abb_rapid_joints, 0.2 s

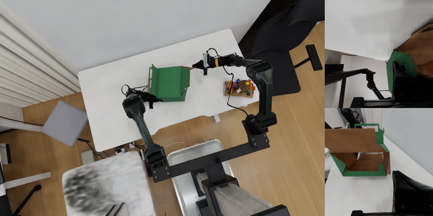R joints 3 139 -81 -89 -56 39, 470 -99 160, 28 84 -46, 95 -32 0, 0. L joints 6 153 -88 -51 69 -26, 340 173 49, -29 -77 -57, 94 -34 -1, 3. Camera 42 257 1255, 20 -6 -98, -29 -96 0
T_ROB_R: MoveAbsJ [2.5,139.1,-80.5,-88.6,-55.6,39.2], vmax, fine, tool0;
T_ROB_R: g_MoveTo 0.0;
T_ROB_L: MoveAbsJ [5.7,152.5,-88.2,-51.4,68.6,-26.3], vmax, fine, tool0;
T_ROB_L: g_MoveTo 2.5;

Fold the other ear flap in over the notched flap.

T_ROB_R: MoveAbsJ [5.3,141.0,-81.6,-85.5,-53.0,38.5], vmax, fine, tool0;
T_ROB_L: g_MoveTo 0.0;
